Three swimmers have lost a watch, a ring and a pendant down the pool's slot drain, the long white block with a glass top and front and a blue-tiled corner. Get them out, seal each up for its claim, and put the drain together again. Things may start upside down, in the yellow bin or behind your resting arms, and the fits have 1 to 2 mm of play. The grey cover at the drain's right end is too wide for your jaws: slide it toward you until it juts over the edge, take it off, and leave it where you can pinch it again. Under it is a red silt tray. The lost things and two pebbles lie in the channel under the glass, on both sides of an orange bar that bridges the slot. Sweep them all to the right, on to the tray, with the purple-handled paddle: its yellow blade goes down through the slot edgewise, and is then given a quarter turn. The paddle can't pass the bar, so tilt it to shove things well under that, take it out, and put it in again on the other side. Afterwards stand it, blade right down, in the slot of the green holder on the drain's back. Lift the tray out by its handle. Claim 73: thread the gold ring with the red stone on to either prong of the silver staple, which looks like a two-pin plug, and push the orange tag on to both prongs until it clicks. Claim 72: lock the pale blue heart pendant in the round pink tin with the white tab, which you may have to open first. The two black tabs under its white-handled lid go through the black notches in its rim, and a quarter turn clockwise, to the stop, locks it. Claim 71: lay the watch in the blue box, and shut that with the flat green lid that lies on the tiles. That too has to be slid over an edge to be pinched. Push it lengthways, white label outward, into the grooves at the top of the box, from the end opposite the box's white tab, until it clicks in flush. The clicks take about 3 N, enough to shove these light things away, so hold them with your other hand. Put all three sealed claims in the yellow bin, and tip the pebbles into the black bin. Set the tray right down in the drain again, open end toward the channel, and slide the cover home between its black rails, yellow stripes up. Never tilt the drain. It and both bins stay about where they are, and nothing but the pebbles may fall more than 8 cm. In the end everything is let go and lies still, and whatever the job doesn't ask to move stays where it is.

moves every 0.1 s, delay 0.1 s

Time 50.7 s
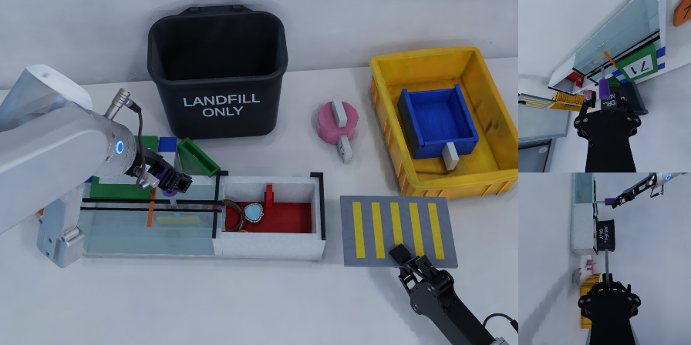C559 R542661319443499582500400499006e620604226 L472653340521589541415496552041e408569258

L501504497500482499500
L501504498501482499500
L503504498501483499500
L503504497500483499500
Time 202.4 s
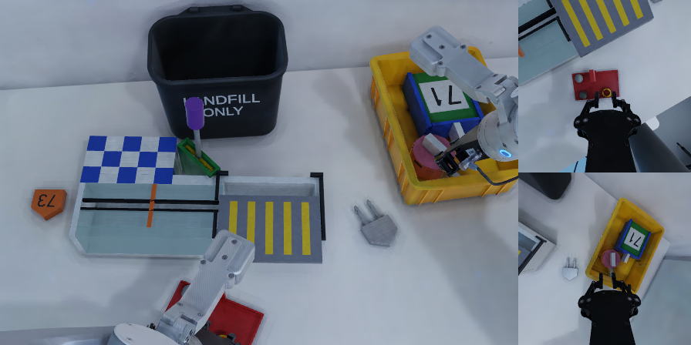C559 R561663349489587547580480556020e607586251 L488678296519590540590501455028e399597255

R484505475507500510500 L503510498498501500500
R480504473511501513500 L503511499
R487505477507501510500 L502509499
R486508479506501511500 L502508498
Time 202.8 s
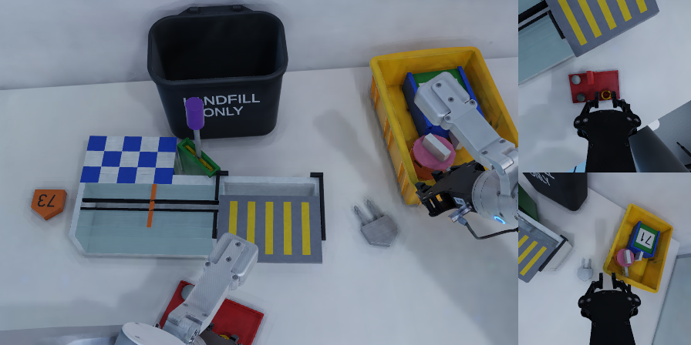C559 R557666341480581556583484554020e615590242 L488680297519590538589500455028e400598255

R481506482510503514500 L502509499
R487508483505502509500 L502507498
R488511488504501508500 L501507498
R485509496507502511500 L502507499
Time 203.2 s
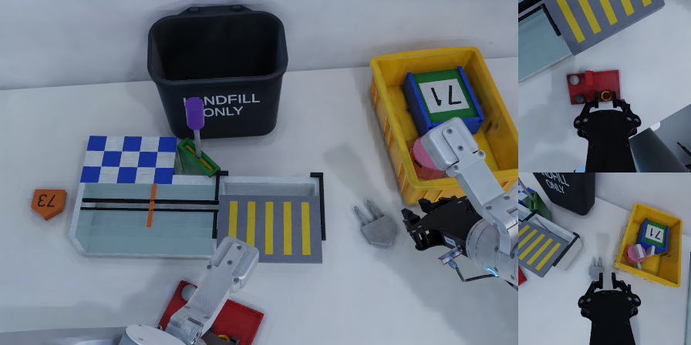C559 R551669336470568567587491549020e618593235 L488682297519590539589500455028e401599256

R486515492505501510500 L502507499
R492509495503500505500 L502505498
R493506499502501504500 L501505498
R493504503503501505500 L501505498
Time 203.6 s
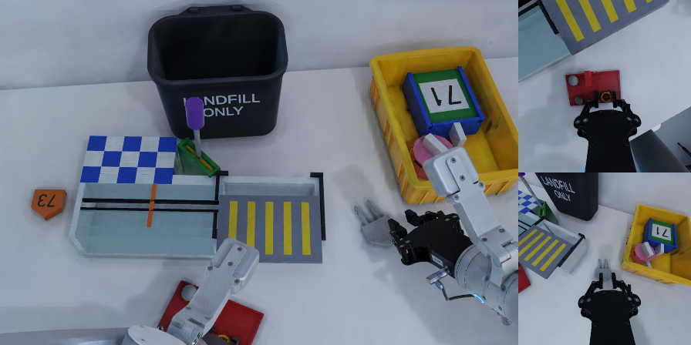C559 R548674335466563570588495547020e618596235 L488684297519590538589500455028e401600256

R493506502502500504500 L501505499
R494505502502500503500 L502504499
R493503503502500504500 L502504499
R493503503502500503500 L502504498
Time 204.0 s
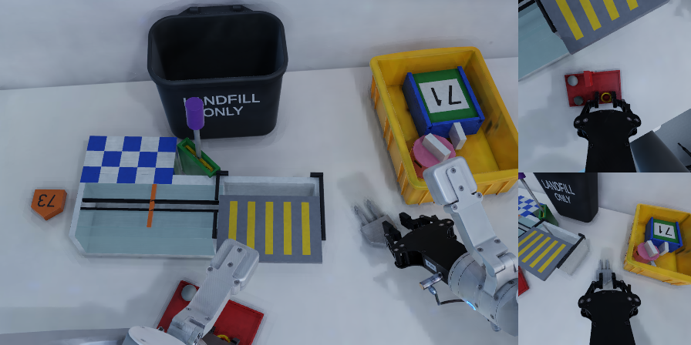C559 R547677335464560572589498546020e618597235 L488684297519590538589500455028e401600256

R494503503502500503500 L501504498
R494501503502500503500 L502504498
R496499502 L502503499
R496496502 L502502498
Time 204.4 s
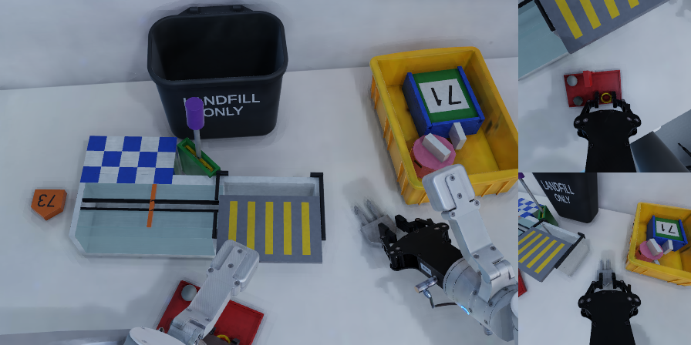C559 R546679335463558573589499546020e617599236 L488685297519590538589500455028e401601256

R496495502 L501502498
R496495503 L501502498
R496495503 L501502498
R496495503 L501502498
R496495502 L501502498
R496494502 L501501499
R497495502
R497495502
R497495502
R497495502
R497495502
R498496502
R499497501
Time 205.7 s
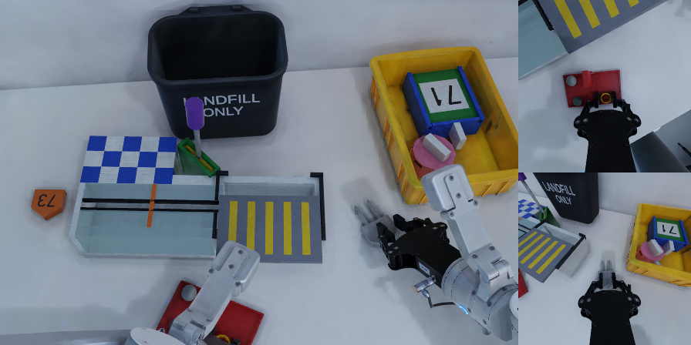C559 R545678336463557573589499546020e617599236 L488685297519590538589500455028e401601256

R499498501
hold
hold
R500499501500500500540 L500501499500500500471
R500499501500500500540 L500501499500500500471
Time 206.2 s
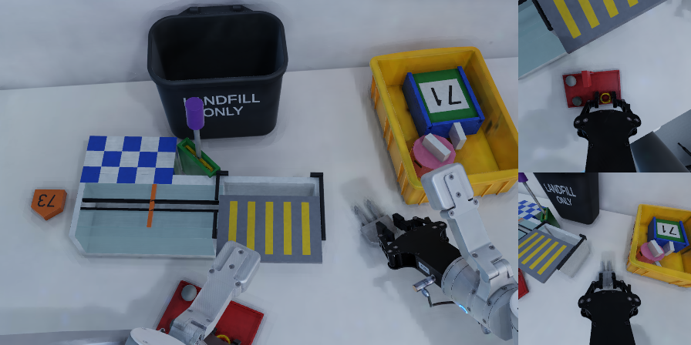C559 R545678336463557573589499546031e617599236 L489685297519590538589500455022e402601256

R500499500500500500531 L500500500500500501478
R500500500500500500513 L500500500500500501478
L500500499500500500478
hold
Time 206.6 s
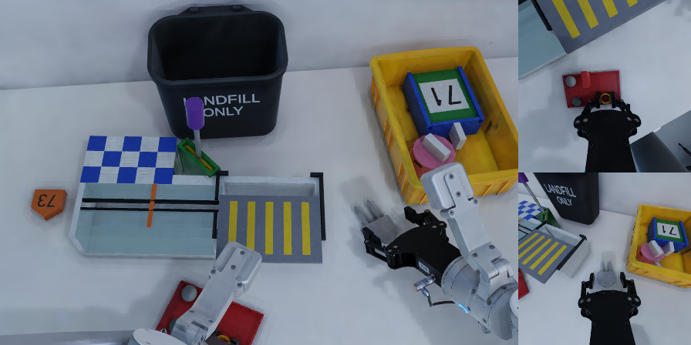C559 R545678336463557573589500546062e617599237 L489685297519590538589500455022e402601256

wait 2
R498504502
R496509504
R496513504
R498513503
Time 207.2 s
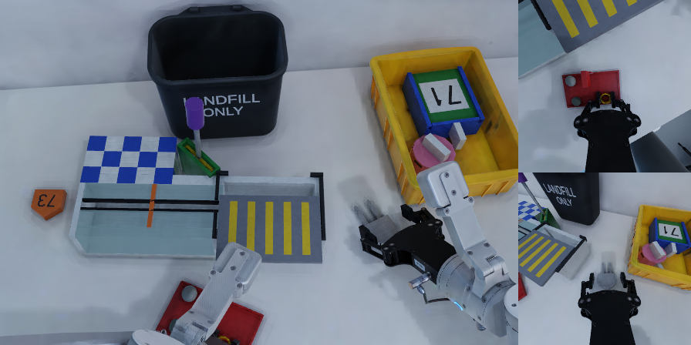C559 R544680337462557573589500546062e616600238 L489685296519590538589500455022e402601256

R499511502499501500500
R498510501
R499510501
R499510502
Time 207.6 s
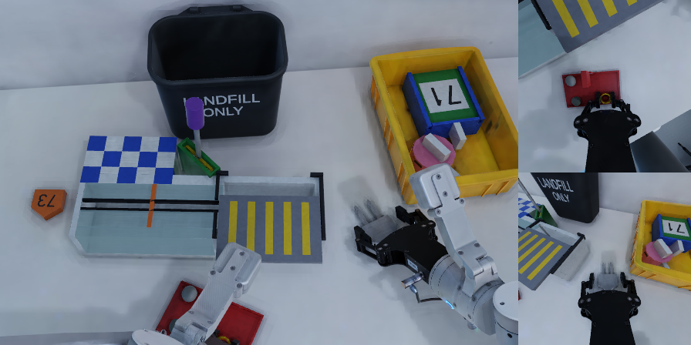C559 R543684339463557573589500545062e614602241 L489685296519590538589500455022e402601256

R500510502
R499507500
R500505499
R500503499
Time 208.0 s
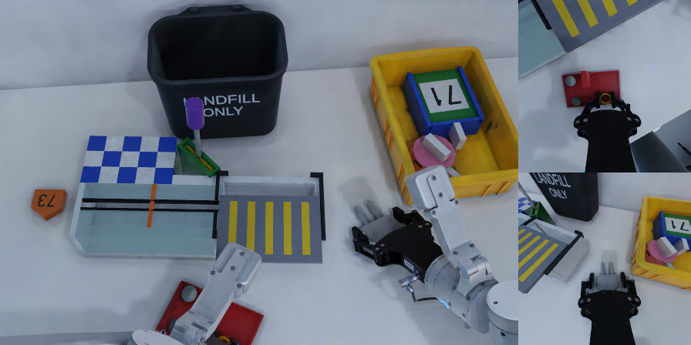C559 R543685339463557573589500545062e613603241 L489685296519590538589500455023e402601256

R501502499
R501502499
R501502499
R501502499
R501502499
R501502499
R500502499
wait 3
R500500500500500500460
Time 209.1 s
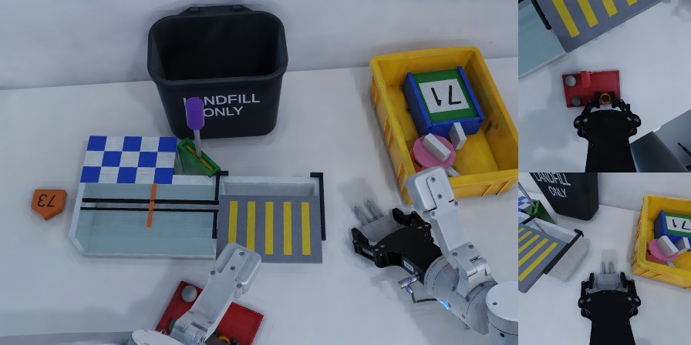C559 R543686339463558573589500545057e613603242 L489685296519590538589500455023e402601256

R500500500500500500460
R500500500500500500460
R500500500500500500460
R500500500500500500460
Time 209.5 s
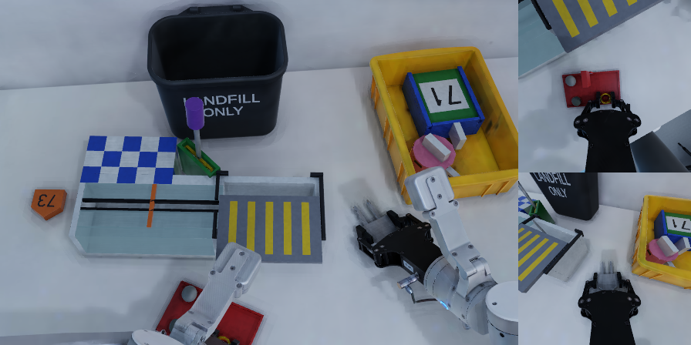C559 R543686339463558573589500545046e613603242 L489685296519590538589500455023e402601256

R500500500500500500460
hold
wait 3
R500486500 L500489501
R500472499501499501490 L499477501
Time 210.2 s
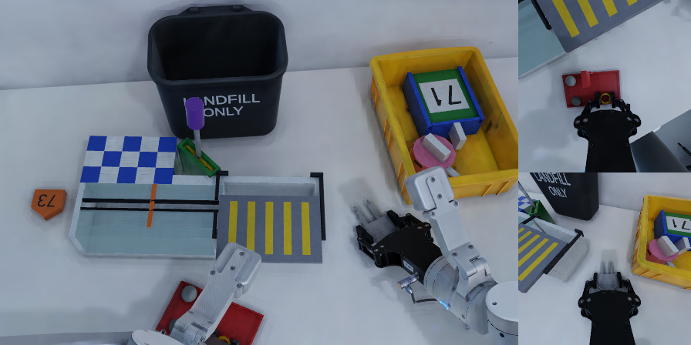C559 R543685338463559572589500546046e614602240 L488685296518591537589500455023e400600255

R494457495507495505490 L495463505502500494490
R488453488512492509490 L488456507504500489490
R480457477512491510490 L478455513503499486490
R473461470512490510490 L475456518502500483490
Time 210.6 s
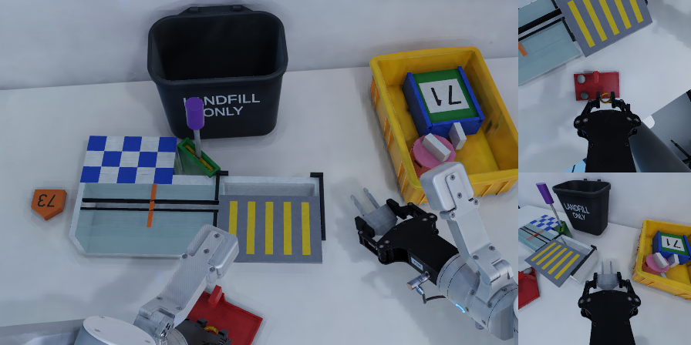C559 R536666333449541575583502556046e618598234 L483669298533586538588487454023e390595246

R470472472510491509490 L475463523502499485490e470497462
R472482478507493507490 L477472523501499489490e481500472
R471485481506493506490 L481477521499500489490
R480490487504495504490 L487485515499499493490
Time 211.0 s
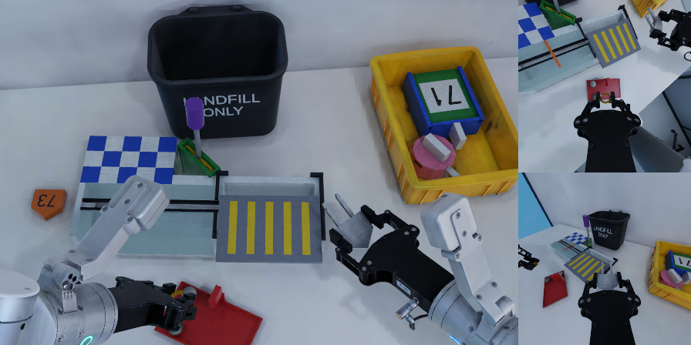C559 R526658325438528574577502564046e619599232 L476659305546581537584473454023e381593236

R477495490505495504490e496511504 L486484517500499495490
R469494491507493505490e492517509 L487480518499501492490
R463495490507492507490 L481476525499500491490
R477498493504495505490 L487483518500500495490
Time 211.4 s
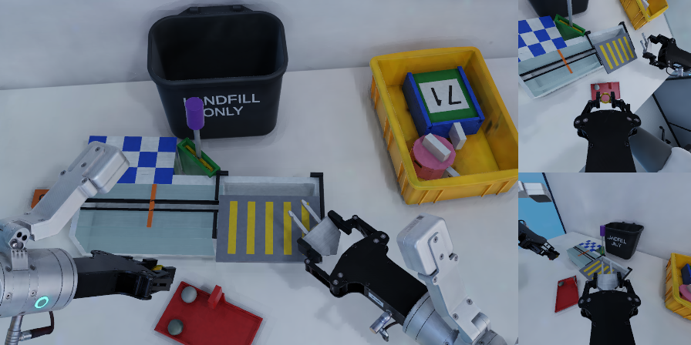C559 R514655322430517570571501571046e617603235 L470653311554577534581463454023e379592232

R476501496504496504490 L488482517500500495490
R469500499507494505490 L487478517498501493490
R461501497508492506490 L481474523498500493490
R474502498505495504490 L488481516500500495490
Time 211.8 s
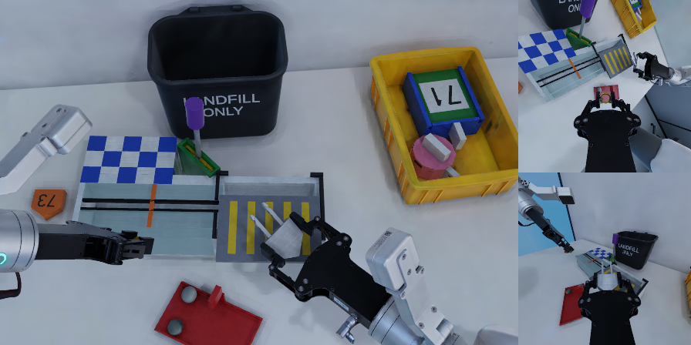C559 R502655321424505564564498577046e611610241 L464646318561573531577455455023e379591232

R474502499505495504490 L491481513500500495490
R469500502507494505490 L491478512498502494490
R461501501508493505490 L486474517498501493490
R475500501506496503490 L493481512499501495490
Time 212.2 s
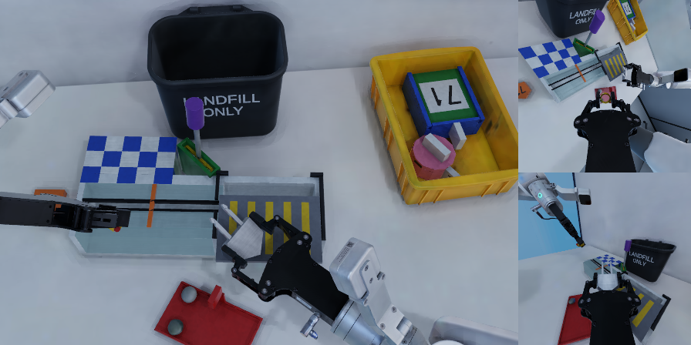C559 R490655321419494558558494581046e603617247 L459639322567569527573447456023e379590233

R475497499506495504490e482518506 L496486509498501495490
R471493500508495505490e478520507 L500486506497502494490
R468493499508495506490 L497485507497502494490e504491507
R477495499505496504490 L499487505498502495490e504489506
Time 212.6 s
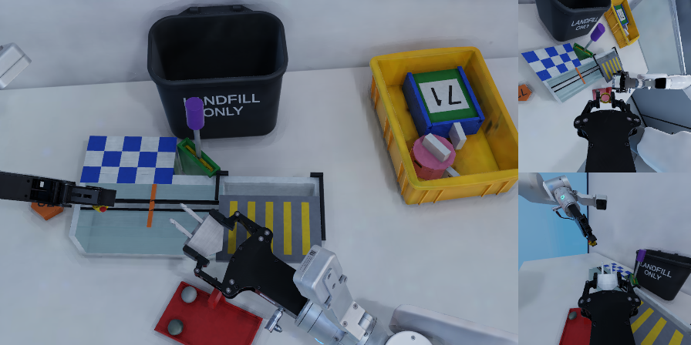C559 R479653321416483551553489584046e595622251 L458635324573565522567439458023e380589235

R483494499504497503490 L502495504
R485492498505497503490 L506500501
R486492497504498503490 L507502500500501499490
R488494498503498502490 L507502499
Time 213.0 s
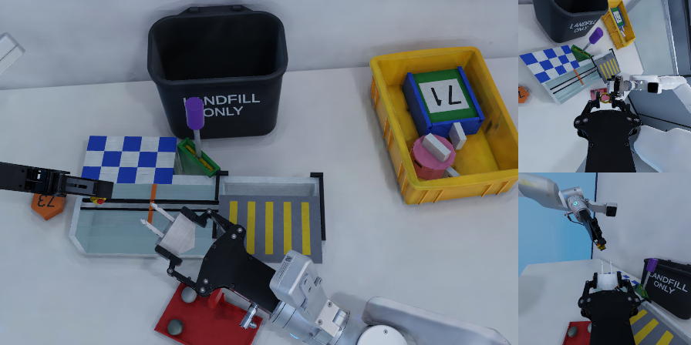C559 R474651320414478547550486585046e590625253 L458635325573565522567439458023e381587236

R491494499503499502490 L506501500e501493502
R492495499503499501490 L505500500500500498490e501491501
R493495500502499501490 L505498500
R494495500502499502490 L505499499
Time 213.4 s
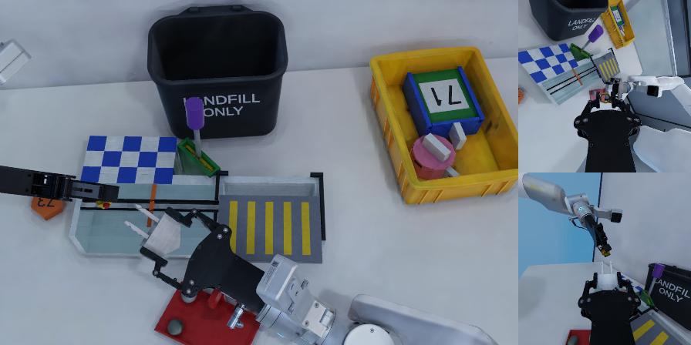C559 R471649320414476545549483586046e588626254 L459637324574564521566437459023e381586236

R493494500502499502490 L506499499
R494496499 L505499500
R497497500 L503498500
R500498501 L503498500e502494502
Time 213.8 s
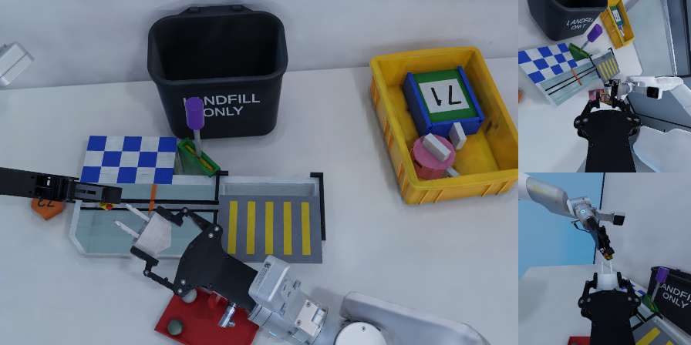C559 R469648319414474543548483586046e586627255 L459637324574564521566437459023e381585236

L503498500e502494502
L504496500
L504496501
L504497501
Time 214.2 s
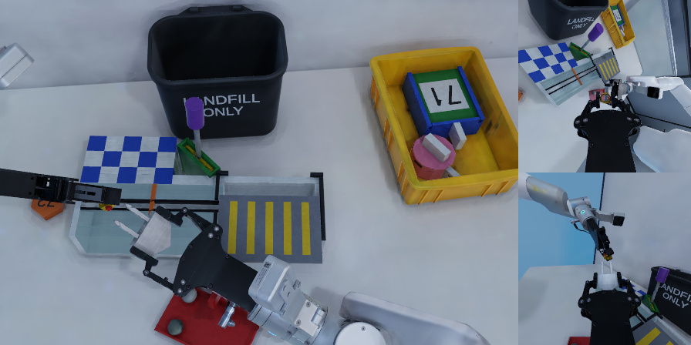C559 R469648319414473543548483586046e586627255 L459638324574564521566437459023e382585237

L504497501
L503497501
L503497501
L503497501
L503497501
L503497501
L502497501
L501497500
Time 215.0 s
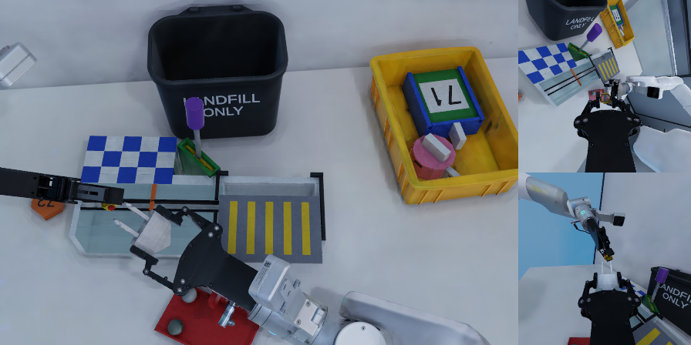C559 R469648319414473543549483586046e586627255 L460637324574564521566437458023e382585237

L501498500
hold
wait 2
L505503501498501500490
L510507502497502500490
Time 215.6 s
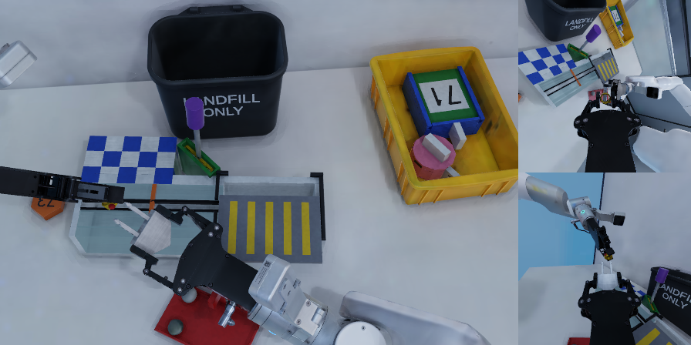C559 R469648319414473543549483586046e586627255 L461637324575563521565437458023e382585238

L511511500
L508513498
L506512497
L504508497
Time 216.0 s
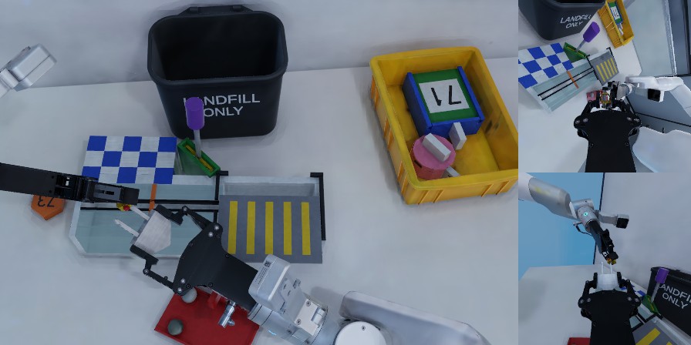C559 R469648319414473543549483586046e586627255 L465640325575563519565436458023e384585240

L504507497e502494502
L504508498e502494502
L505507497
L505506498
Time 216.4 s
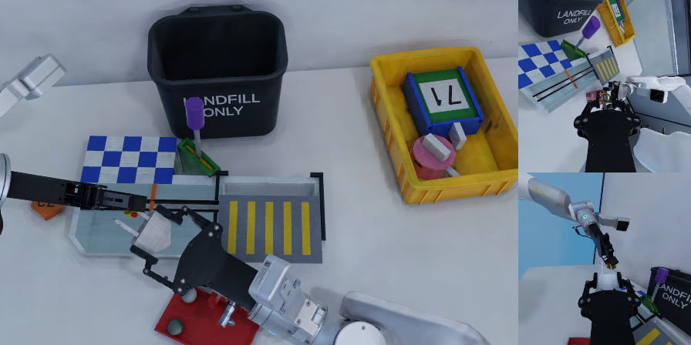C559 R469648319414473543549483586046e586627255 L466642324575563519565436458023e384584240

L504507498
L502506497
L501504498
L500503499
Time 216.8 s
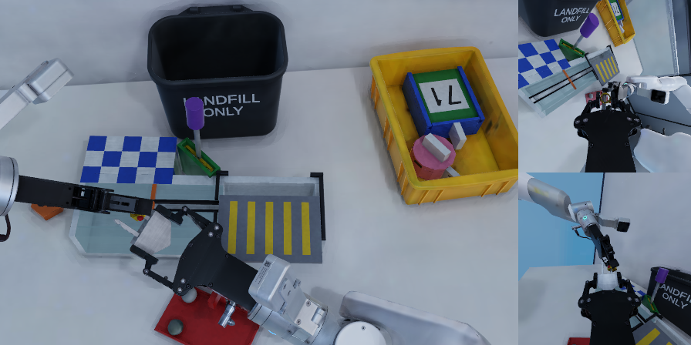C559 R469648319414473543549483586046e586627255 L467643324575564519565436458023e385584241

L500503499
L500503499
L500503499
L500503499
L500503499
L500502499
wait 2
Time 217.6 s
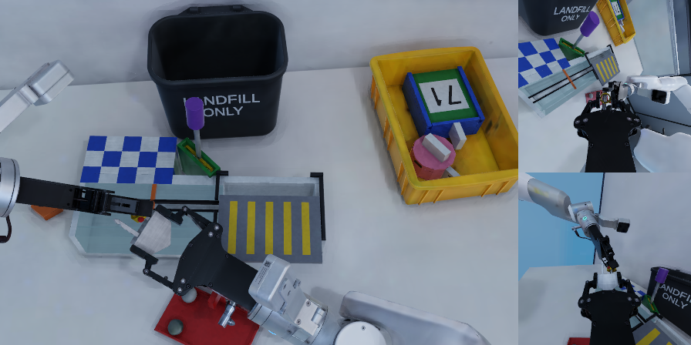C559 R469648319414473543549483586046e586627255 L467644323575564518565436458023e385584241

hold
L500501500500500500514
L500501500500500500509
L500500500500500500507
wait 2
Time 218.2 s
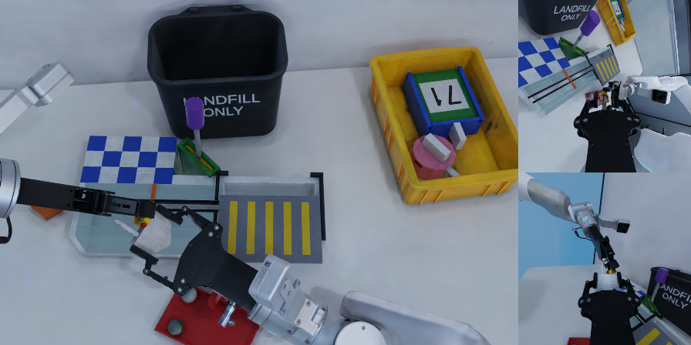C559 R469648319414473543549483586046e586627255 L467644323575564518565436459031e385584241

hold
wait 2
L491490502
L483479505
L474476511505495501500
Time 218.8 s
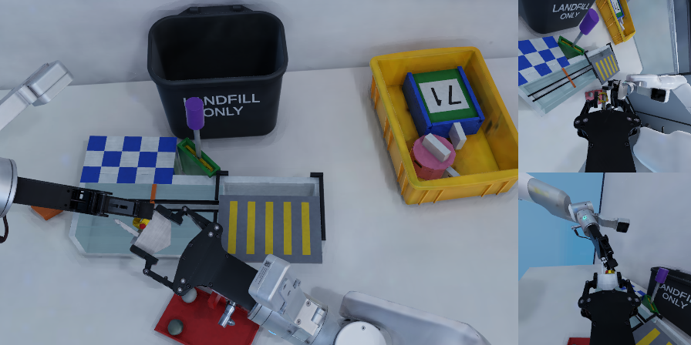C559 R469648319414473543549483586046e586627255 L465641323575564517565436459031e383584239

L472480513510491502500
L472497511512488503500
L473511511513487504500
L475523508511488505500
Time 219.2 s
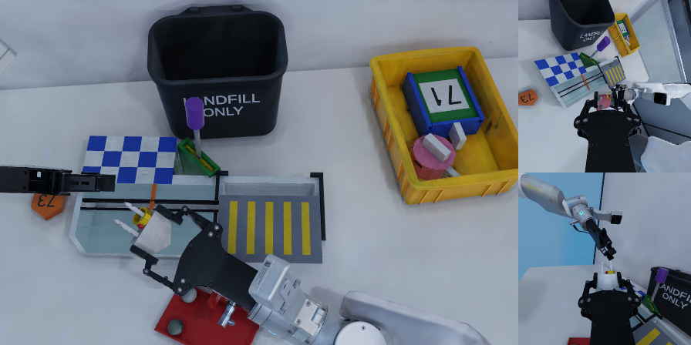C559 R469648319414473543549483586046e586627255 L452640330566562542575448460031e379584231

L476529506509489506500
L482524504507492505500
L481525504506492505500
L478527507507491506500
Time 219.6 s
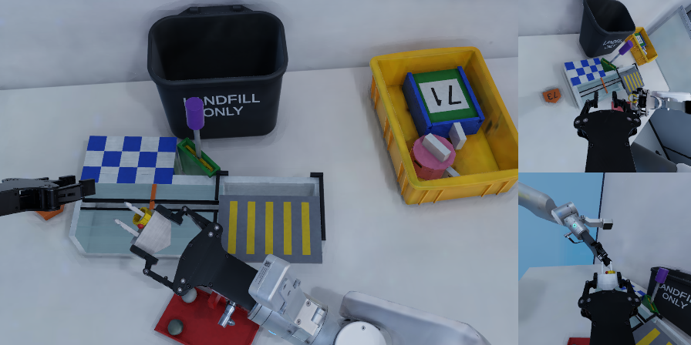C559 R469648319414473543549483586046e586627255 L445648334556561556583457464031e376587226

L480527505505492506500
L479526504505491507500
L476526507506490508500
L480524504504492506500
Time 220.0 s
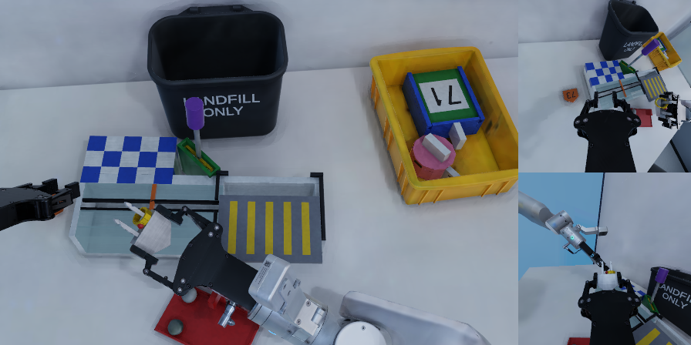C559 R469648319414473543549483586046e586627255 L435659338540560570592471473031e375591225

L480524504504492508500
L478525507505490510500
L486521504503492507500
L489520504502493507500
